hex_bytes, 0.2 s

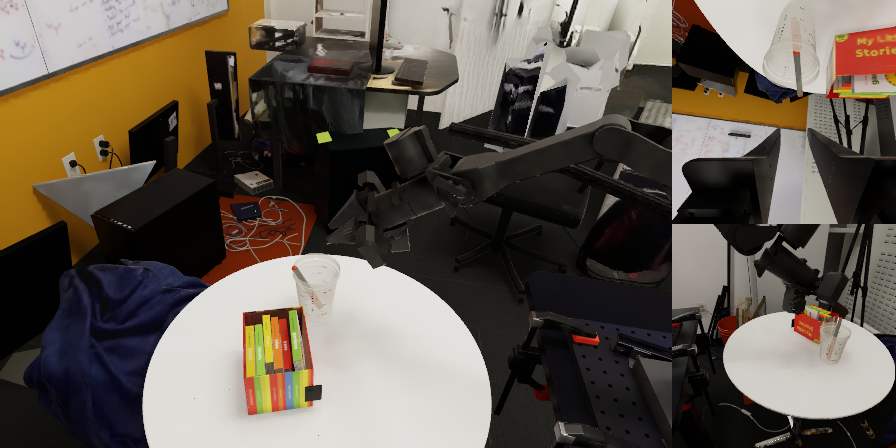R 14 438 614, -83 55 12, -6 13 -99, 31. Camera 650, 2 57 82, 100 -4 0

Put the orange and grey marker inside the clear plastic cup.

7EF7FB7F3800800800A50
